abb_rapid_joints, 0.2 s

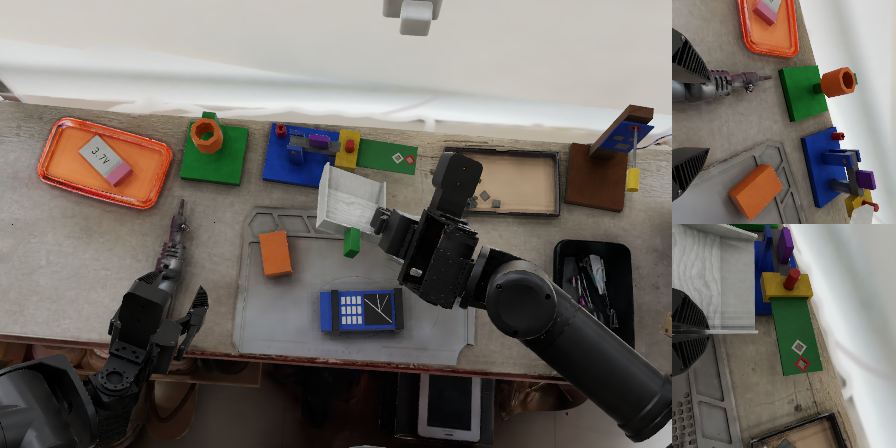R joints -26 -28 52 -101 -102 19 -58, 448 -12 101, 46 30 -83, -16 -90 -41, 3. L joints -62 82 -122 -125 64 -7 40, 334 278 103, 71 -15 -69, -31 -94 -12, 55. Camera 155 48 1155, 26 1 -97, 4 -100 0
T_ROB_R: MoveAbsJ [-25.8,-27.7,52.3,-101.1,-101.6,19.1,-57.5], vmax, fine, tool0;
T_ROB_R: g_MoveTo 3.1;
T_ROB_L: MoveAbsJ [-61.7,81.9,-122.5,-125.1,63.8,-6.7,40.2], vmax, fine, tool0;
T_ROB_L: g_MoveTo 55.3;

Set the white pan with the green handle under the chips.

T_ROB_R: MoveAbsJ [-24.8,-26.8,56.3,-101.4,-92.2,16.2,-60.1], vmax, fine, tool0;
T_ROB_R: g_MoveTo 0.0;
T_ROB_L: MoveAbsJ [-62.9,83.5,-121.1,-125.0,74.4,-4.5,38.0], vmax, fine, tool0;
T_ROB_L: g_MoveTo 60.0;
